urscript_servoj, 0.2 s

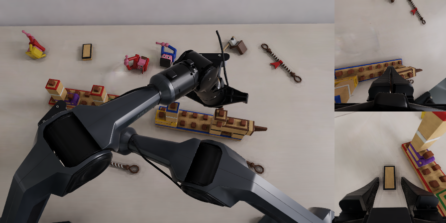R joints 56 152 -129 -8 33 11, 296 280 24, 34 54 -77, 85 -52 1, 57. L joints -51 131 -112 -9 52 -29, 334 -138 108, 19 -37 -91, -32 -90 30, 0. Camera -4 8 698, 47 -1 -88, -2 -100 0
servoj([0.9829, 2.6595, -2.2499, -0.1396, 0.5735, 0.1938]) # right
rq_move(109) # right
servoj([-0.8950, 2.2934, -1.9548, -0.1650, 0.9091, -0.5125]) # left
rq_move(255) # left

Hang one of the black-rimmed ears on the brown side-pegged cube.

servoj([0.9846, 2.6708, -2.2557, -0.1334, 0.5680, 0.1869]) # right
servoj([-0.8969, 2.2957, -1.9564, -0.1640, 0.9082, -0.5057]) # left
